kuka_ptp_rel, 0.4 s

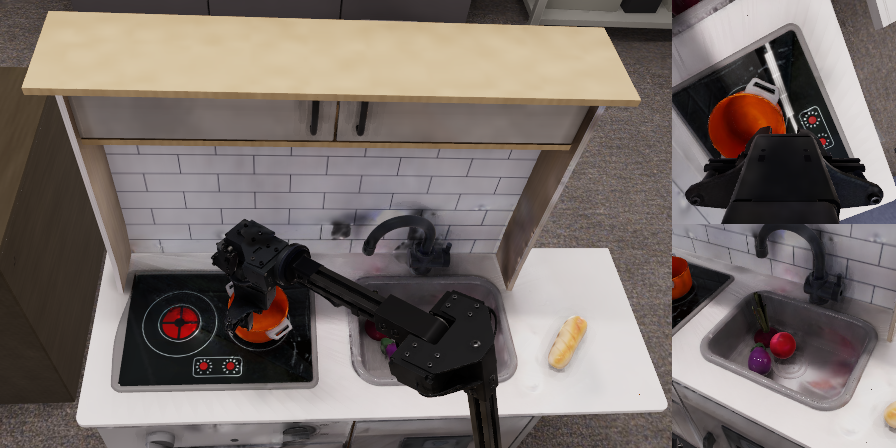R joints 46 21 -7 1 78 164, 259 273 90, -3 -2 -100, -88 48 1, 25. Camera -193 257 858, 61 -12 -78, -9 -99 8

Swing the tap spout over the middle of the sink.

PTP_REL {A1 -1.16, A2 -0.46, A3 -0.43, A4 -1.81, A5 1.09, A6 -2.04}
GRIP(26.3)
